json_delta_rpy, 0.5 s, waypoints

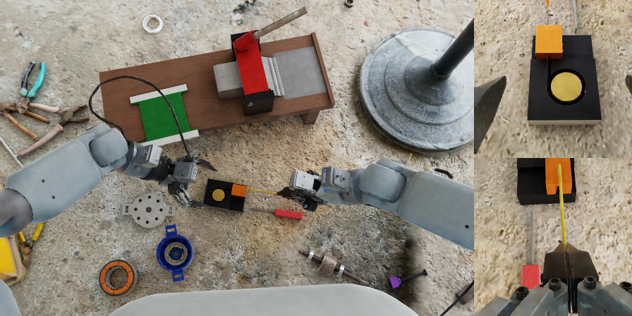R 353 -110 70, 14 63 -76, 98 -21 0, 2. L 375 54 76, -16 -73 -67, -98 22 0, 89. Camera 104 7 1197, 29 -2 -96, -5 -100 0

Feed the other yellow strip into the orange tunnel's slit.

{"right": {"position": {"x": -2.0, "y": -4.9, "z": -12.6}, "rotation": {"roll": 0.0, "pitch": 0.1, "yaw": 0.0}, "grip": 0.00}, "left": {"position": {"x": 0.2, "y": 0.2, "z": -0.2}, "rotation": {"roll": 0.1, "pitch": -0.1, "yaw": 0.0}, "grip": 0.89}}
